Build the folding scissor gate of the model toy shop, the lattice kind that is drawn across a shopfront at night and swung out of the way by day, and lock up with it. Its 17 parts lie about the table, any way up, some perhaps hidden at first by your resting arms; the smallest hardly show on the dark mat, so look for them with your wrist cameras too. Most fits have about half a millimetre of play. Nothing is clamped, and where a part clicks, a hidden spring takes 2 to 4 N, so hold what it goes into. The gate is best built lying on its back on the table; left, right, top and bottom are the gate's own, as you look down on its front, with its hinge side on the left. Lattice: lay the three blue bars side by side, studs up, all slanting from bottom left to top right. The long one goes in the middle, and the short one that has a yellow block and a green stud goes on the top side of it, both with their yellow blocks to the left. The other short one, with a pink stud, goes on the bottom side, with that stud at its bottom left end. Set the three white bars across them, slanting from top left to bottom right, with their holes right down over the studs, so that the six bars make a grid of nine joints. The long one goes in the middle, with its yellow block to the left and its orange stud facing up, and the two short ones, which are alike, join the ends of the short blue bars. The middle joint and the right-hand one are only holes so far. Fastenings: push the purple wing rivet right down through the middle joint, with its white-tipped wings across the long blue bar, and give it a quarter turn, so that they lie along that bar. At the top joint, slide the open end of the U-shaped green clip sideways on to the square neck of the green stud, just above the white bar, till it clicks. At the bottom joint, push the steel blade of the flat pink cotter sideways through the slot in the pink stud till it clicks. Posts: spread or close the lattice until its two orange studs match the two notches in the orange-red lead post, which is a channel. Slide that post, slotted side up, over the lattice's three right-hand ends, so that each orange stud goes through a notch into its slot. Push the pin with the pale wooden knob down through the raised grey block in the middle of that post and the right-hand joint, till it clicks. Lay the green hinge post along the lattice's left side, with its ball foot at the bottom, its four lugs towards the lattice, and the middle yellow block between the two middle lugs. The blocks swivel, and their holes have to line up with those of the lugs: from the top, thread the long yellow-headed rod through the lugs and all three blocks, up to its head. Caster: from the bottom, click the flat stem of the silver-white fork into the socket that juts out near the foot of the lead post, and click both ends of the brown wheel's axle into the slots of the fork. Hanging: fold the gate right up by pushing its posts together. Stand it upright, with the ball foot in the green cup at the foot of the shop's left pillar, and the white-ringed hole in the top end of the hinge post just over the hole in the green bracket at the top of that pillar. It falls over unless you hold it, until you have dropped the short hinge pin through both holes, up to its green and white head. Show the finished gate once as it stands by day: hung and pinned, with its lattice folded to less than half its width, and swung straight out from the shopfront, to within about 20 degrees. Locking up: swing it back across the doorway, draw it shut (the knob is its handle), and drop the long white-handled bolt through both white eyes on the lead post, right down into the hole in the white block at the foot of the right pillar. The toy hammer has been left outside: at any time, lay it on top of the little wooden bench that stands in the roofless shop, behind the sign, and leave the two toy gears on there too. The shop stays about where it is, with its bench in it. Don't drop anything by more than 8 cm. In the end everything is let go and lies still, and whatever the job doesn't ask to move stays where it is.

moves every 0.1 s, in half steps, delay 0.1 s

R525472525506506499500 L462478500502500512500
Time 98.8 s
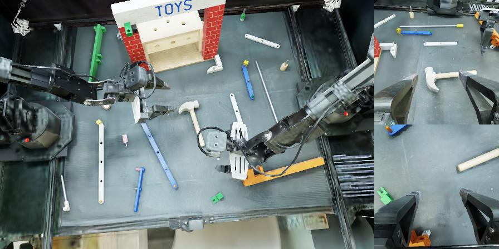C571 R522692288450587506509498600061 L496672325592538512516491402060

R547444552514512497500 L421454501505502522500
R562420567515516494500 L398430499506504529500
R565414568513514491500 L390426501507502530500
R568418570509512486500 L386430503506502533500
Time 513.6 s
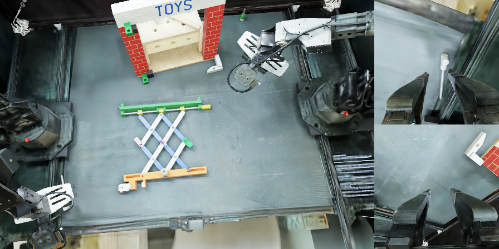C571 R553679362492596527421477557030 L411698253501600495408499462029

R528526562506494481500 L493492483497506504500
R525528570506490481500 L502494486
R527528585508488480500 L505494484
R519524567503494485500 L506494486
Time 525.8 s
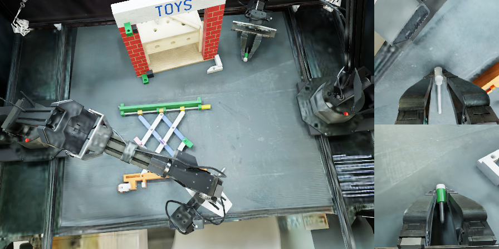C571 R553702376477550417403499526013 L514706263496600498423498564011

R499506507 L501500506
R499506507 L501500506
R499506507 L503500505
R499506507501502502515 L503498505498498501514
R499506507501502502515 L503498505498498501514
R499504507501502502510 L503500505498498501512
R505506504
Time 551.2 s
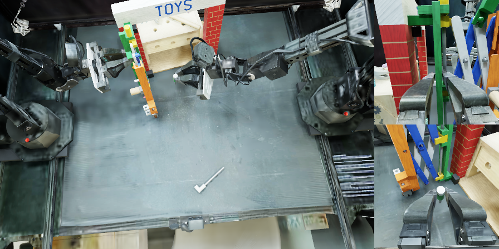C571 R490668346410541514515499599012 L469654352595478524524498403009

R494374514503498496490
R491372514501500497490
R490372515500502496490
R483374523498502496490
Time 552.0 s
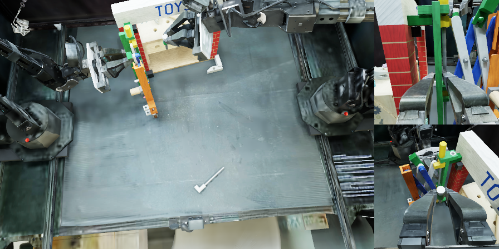C571 R485627350411544508506495600012 L469655352595478524524499403009

R445428549493474499490
R433418562495468498490
R454444551496480500490
R478474527496492500490
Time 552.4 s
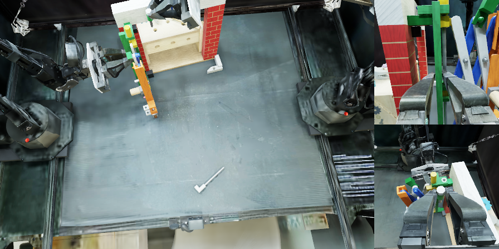C571 R477616358411545493490497599012 L469655352595478524524499403009

R490494507
R493498504
R494500505
R492500506
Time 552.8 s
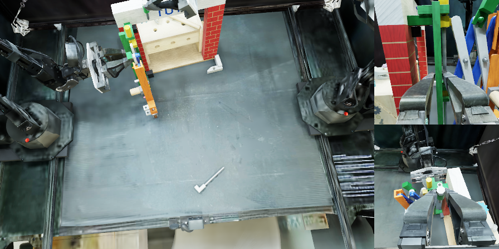C571 R476615358411545492489497599012 L469655352595478524524499403009

R496500505
R497500504
R500500504
R500500504
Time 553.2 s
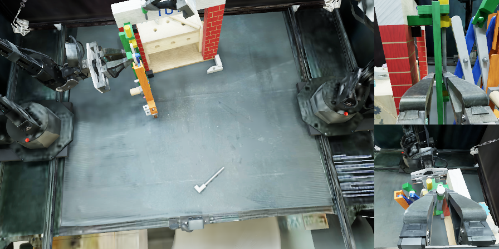C571 R475615359411545491489498599012 L469655352595478524524499403009

R500502504
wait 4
R483502498 L501500497
R467504493 L503500496
R472502490 L503500496
R471502484 L500500496
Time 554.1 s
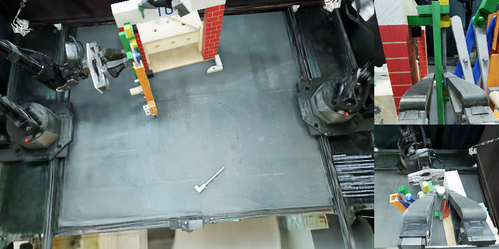C571 R472616360411545492490498600012 L469654352594478524525499403009

R469500480
R469502480 L502500495
R478498480 L502500495
R482500482 L501500497
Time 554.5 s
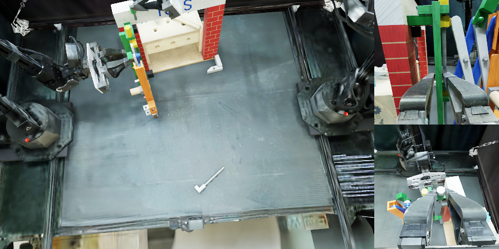C571 R468616359411545492490498599012 L469655352594478524525499403009

R483498484
R481498485
R482498482
R482498482
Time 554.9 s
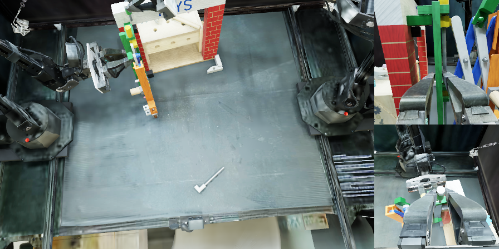C571 R465617359411545492490498600012 L469655352594478524525499403009

R484498482
R489498483
R495496482
R497496486
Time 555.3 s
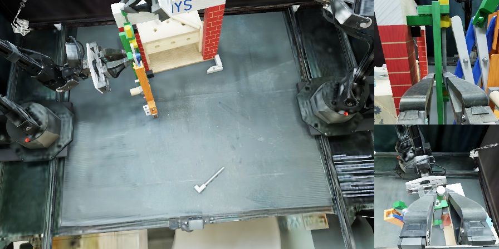C571 R463617358411545492490498600012 L469655352594478524525499403009

R498494483
R498494483
R498494483
R500494487
R499494494
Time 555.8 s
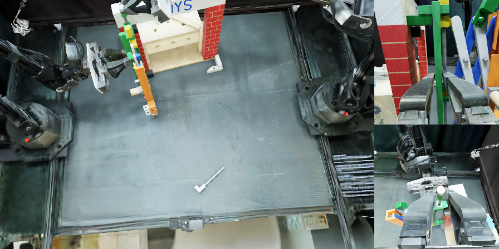C571 R463617357411545491489498599012 L469655352594478524525499403009

R501496497
R501496502
R501496502
R502496499
hold
R503504501
R503508505498500501490
R505514506
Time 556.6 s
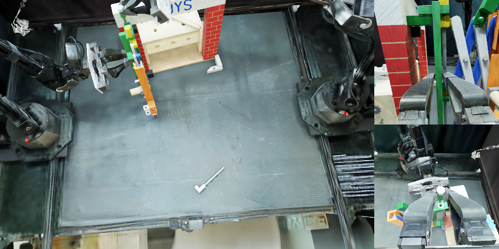C571 R462617356411544491489499599012 L469655352594478524525499403009

R506516508
R506510508
R507504510
R507502510
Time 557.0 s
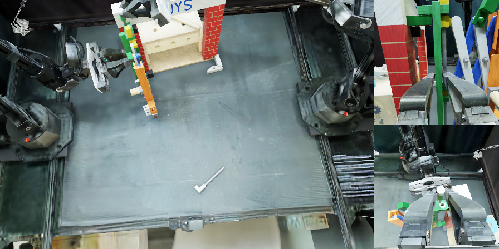C571 R462618356411544490489499599012 L469655352594478524525499403009

R507502510
R505500509
R504502507
R502500504
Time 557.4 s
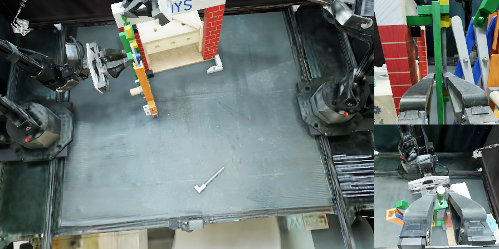C571 R463619357411544491489499599012 L469655352594478524525499403009

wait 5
R501500502
R501502502
R500506500
R500506500
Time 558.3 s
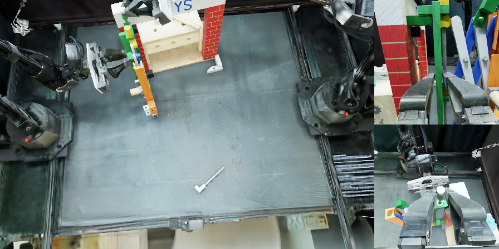C571 R463619357411544491489499599012 L469655352594478524525499403009

R500506500
R500506500
R500506500
R500504500
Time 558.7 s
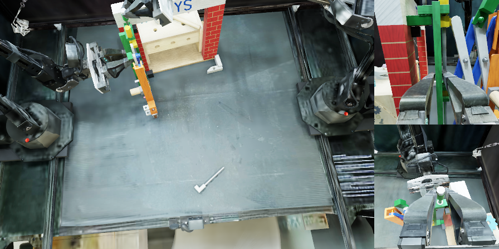C571 R463620357411545491489499599012 L469655352594478524525499403009

R500504500
R500506500
R500508500
R498514501
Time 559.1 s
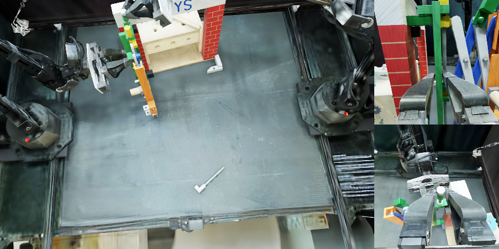C571 R463620357411544491489499599012 L469655352594478524525499403009

R500512500
R498512501
R500510500
R500510500
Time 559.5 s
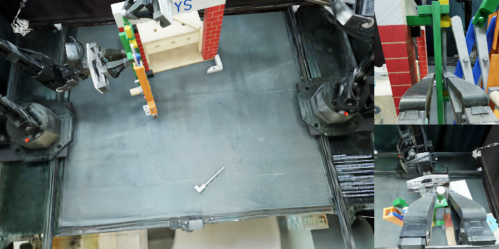C571 R463621357410543491489499599012 L469655352594478524525499403009

R500510500
R500508500
R500510500
R500508500
R500508500
R500508500
R500506500
R500506500
R500506500
R500506500
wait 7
R502502499
R502504499
R500506500
R501506502
R500502500
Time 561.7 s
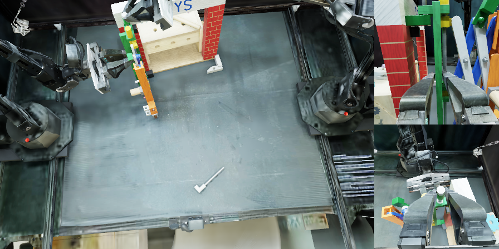C571 R463623357411544491489499599012 L469655351595478524524499403009

R499504503
R499504503
hold
hold
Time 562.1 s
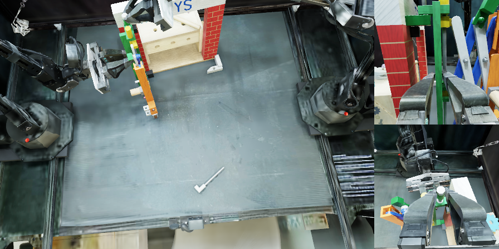C571 R463623357411544491489499599012 L469655351595478524524499403009

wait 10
R500504500
hold
R500506500
hold
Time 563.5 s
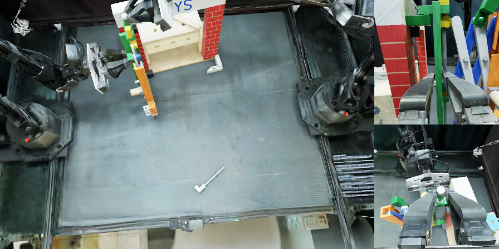C571 R463623357411544491489499599012 L469655351595478524524499403009

R500506500
R500508500
R500510500
R500512500
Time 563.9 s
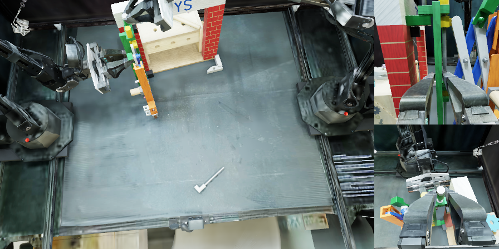C571 R463624357410543491489499599012 L469655351595478524524499403009

R498514501
R500514500
R500512500
R498512501
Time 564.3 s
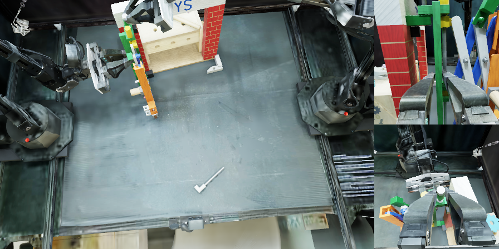C571 R463624357410543491490499599012 L469655351595478524524499403009

R500514500
R500514500
R500512500
R500512500
R500510500
R500512500
R500512500
R500512500
R500510500
R500510500
R500510500
R500510500
R500510500
R500510500
R499510503 L498500501
R499510503 L497500504
R499512503 L497500504
hold
R501494502
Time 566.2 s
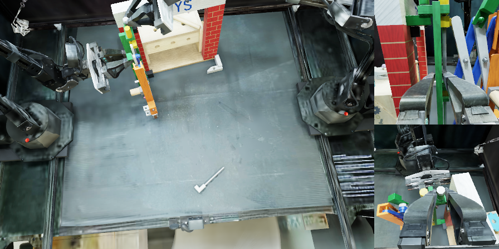C571 R463627357411544491489499599012 L469655351595478524524499403009

R500492504
R500494504
R500492504
R500494504
R502494504
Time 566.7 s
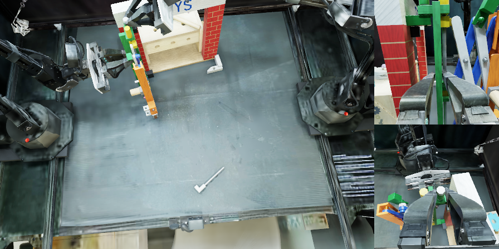C571 R463627357411544490489499599012 L469655351595478523524499403009

R502494504
R501494502
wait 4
R499496503
R499496503
R499496503
R499496503
R499496503
R499496503
R499496503498502501514
R499496503498502501508
R500496500498502501505
R498496496
R497496495
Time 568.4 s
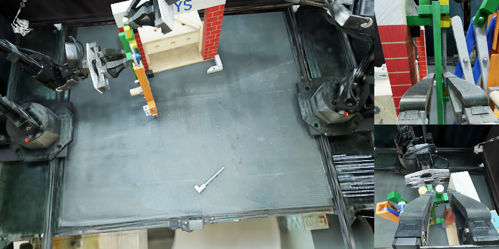C571 R463627358411545491489500599019 L469655351595478523524499403009

R498494496
R498494496
R498496496
R498496496
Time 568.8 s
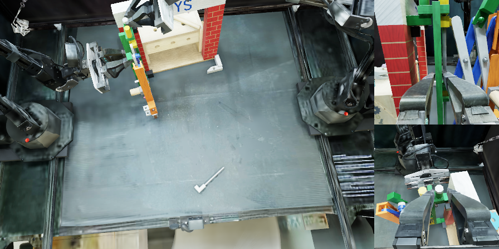C571 R463627358411545491490500599019 L469655351595478523524499403009

R498496496
R500498496
R500498496
R501498497
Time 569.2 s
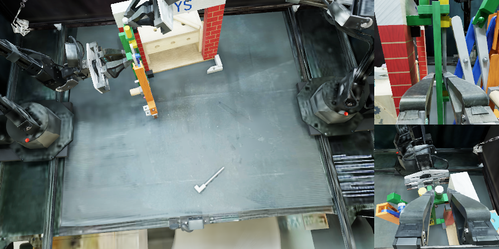C571 R463626358411544491490500600019 L469655351595478523524499403009

hold
R501498497
R501498497
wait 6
R509492500 L500500500500500500518
R518480500 L500500500500500500518
R532472501 L502500499500500500514
R541472501 L503500496
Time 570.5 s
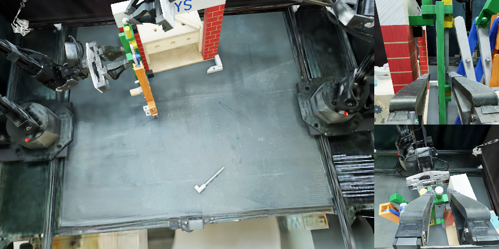C571 R465622357410543491490499599019 L468654352594478525525499403025

R551472498 L503500494
R556472495 L503500494
R545506474498494488500 L494500492496504502500
R531540452497488481500 L481500490494504501500
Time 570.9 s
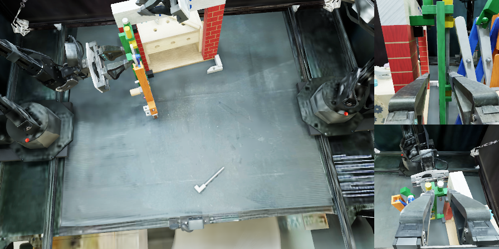C571 R474616357411544491489499599019 L468655352595478524524498403025

R523566436496482475500 L473500492492502502500
R515554442496486479500 L478500496494500501500
R516554440498486479500 L481500490491502505500
R518558434499486476500 L481500485485504506500
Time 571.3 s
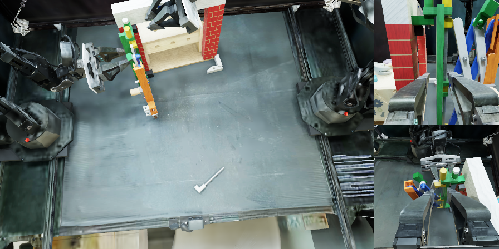C571 R478623349417553484482501598019 L465655350595480523523494403025

R522568425498482474500 L478500484481504507500
R515552442499486480500 L484502490488502506500
R516554444498488479500 L490502485488502506509
R519560441499488476500 L493504479481504507509
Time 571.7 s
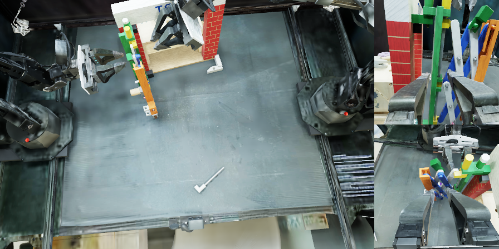C571 R481630340424562478475504597019 L462654348596486523521486403029

R522572425500484470500 L495504473476506510505
R515558442501488479500 L498504479484506508500
R515564442501488477500 L498506479484506508500
R518572443502488474500 L499506476480506508500
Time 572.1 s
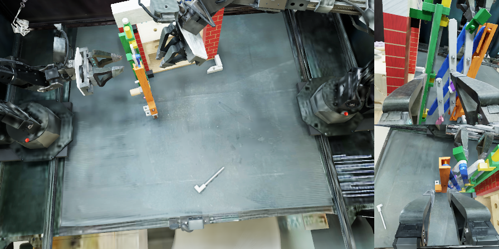C571 R484636331433569474470506595019 L462655345597493521519475405034

R523580427502486470500 L498508474476506510500
R518564443501488477500 L498506479486504507500
R519566445503488476500 L499508480484504508500
R521572441506488472500 L500512478480506508500
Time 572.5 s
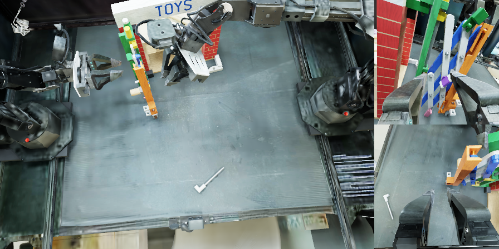C571 R487644323443577472464508593019 L461655341598499519518464409034

R523580432507484469500 L500512475476508510500
R525578422508480469510 L501514472476508510500
R525572426509482470510 L502514474476508510500
R524570429510482472507 L502514474476508510500
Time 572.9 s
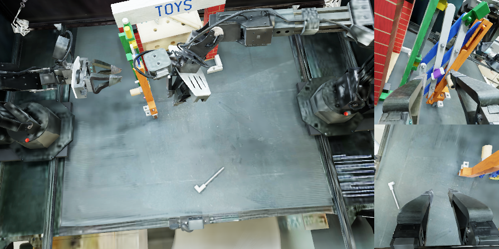C571 R492655312459586471458510590027 L461658337599508514516450415034

R524570429511482474509 L504512478476508510500
R526570428513482473508 L504512478478508509500
R526568428514482475500 L507508478478508509500
R527568427517482476508 L508506480480506508500
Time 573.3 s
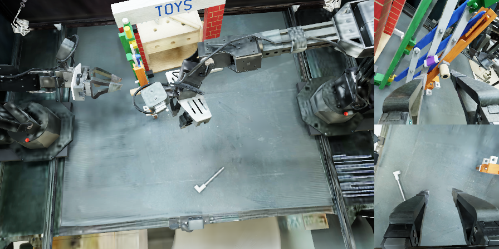C571 R496664301474593474451511586035 L460661332598516508517437424034

R528568429517484476508 L508506480480508508500
R528568429517484476505 L508506480480508508500
R520550451513488482500 L508500489487506505500
R520548451514488484507 L508496498
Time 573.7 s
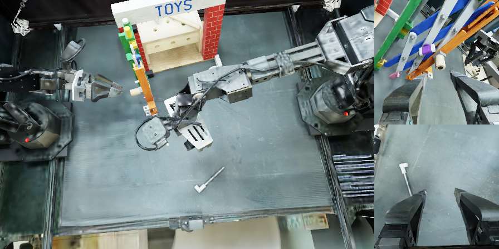C571 R500673290487597480445510583043 L460663328598522502518428433034

R521554446518488484507 L509492504
R528564433521486480500 L507492505
R524548447515488485500 L507492505
R523548449516488487500 L508492507
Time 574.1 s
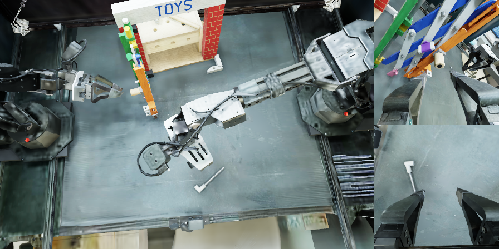C571 R504681281496599488440507580049 L461663328598522501517428433034

R521554449519490485500 L505494504
R527560443521488484500 L504496503
R525546449516488487500
R522540457515490490500
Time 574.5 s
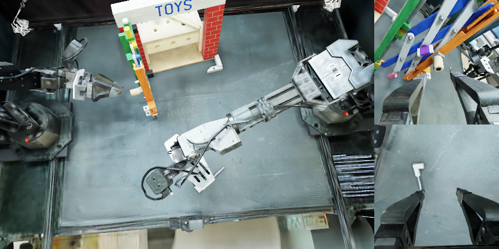C571 R507688274503600498436504577049 L461662328598521501517428433034

R516536467516494492500
R517536468514494493500
R517532468512494494500
R515528472511494494500
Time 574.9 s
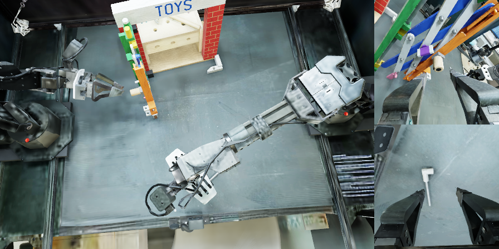C571 R508692269506600504434501575049 L461662328598521501517428433034

R514524479511496494500
R513522482509496495500
R513520482509496495500
R513520482509496495500
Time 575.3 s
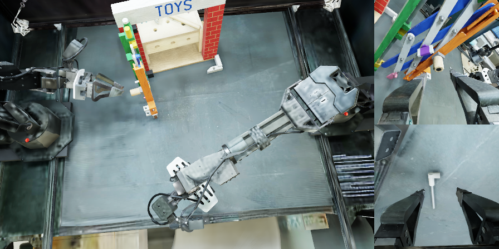C571 R509694267508599508433499574049 L461662328598522501517428433034

R513520482507496496500
R512518485505496497500
R511512490505498497500
R508510494
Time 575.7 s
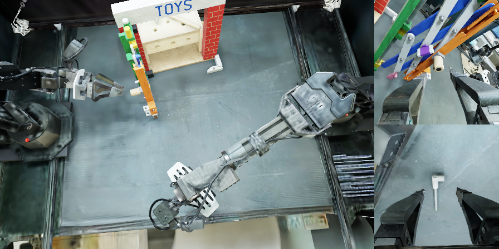C571 R510696265509599510432499574049 L461662328598522501517428433034

R506510495
R508512494
R509512495
R508506494
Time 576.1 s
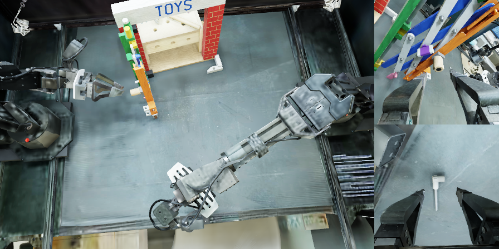C571 R510696265509599511432498574049 L461662328598522501517428433034

R505504497
hold
hold
hold
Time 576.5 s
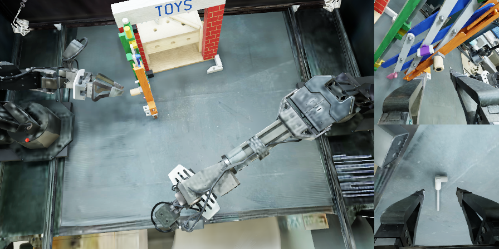C571 R511697265510599512432498573049 L461662328598522501517428433034

R498514505
R497524508
R497526508
R500526509
R500524509
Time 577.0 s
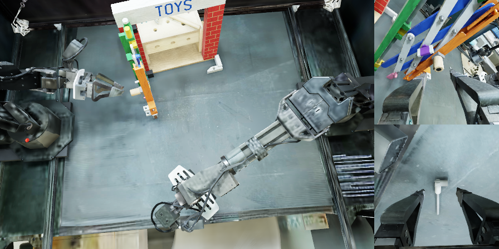C571 R510700264509599512432498573049 L461662328598522501517428433034

R500522509
R500522509
R500522509
R500522509
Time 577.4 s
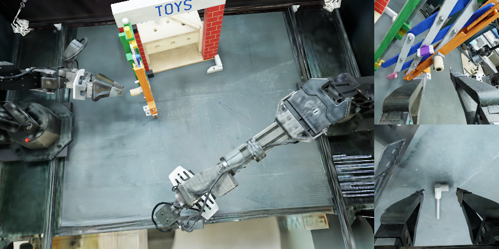C571 R510703264509599512432498573049 L461662328598522501517428433034

R501518506
R502512508
R502508508
R500506509
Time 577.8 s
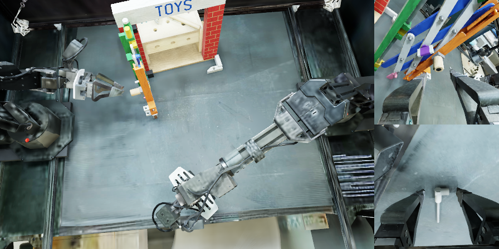C571 R511705264509599512432498573049 L461662328598522501517428433034

R502506508
R501504506
R499502507
R499502507500502500463
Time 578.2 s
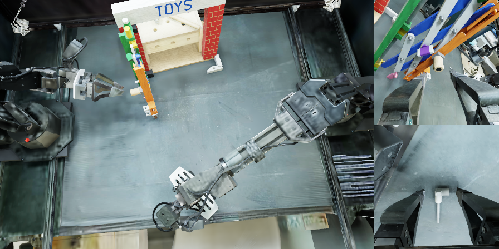C571 R511705264509599512432498573049 L461662328598521501517428433034

R499502507500502500463
R497502508501500502475
R496502509501500502490
R496502509503500501491
